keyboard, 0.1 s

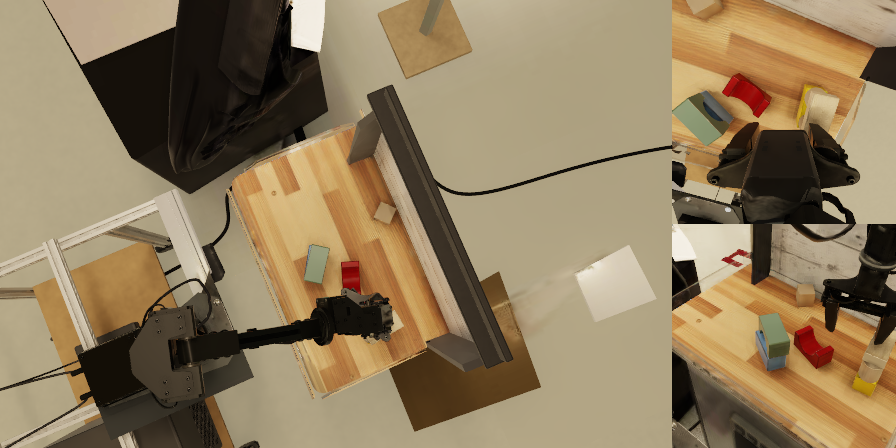R 44 1123 -43, -1 100 1, 67 1 -74, 50. Camera 1220, 0 100 9, 100 0 0

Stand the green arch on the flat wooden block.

> a8 f1 w7 q4
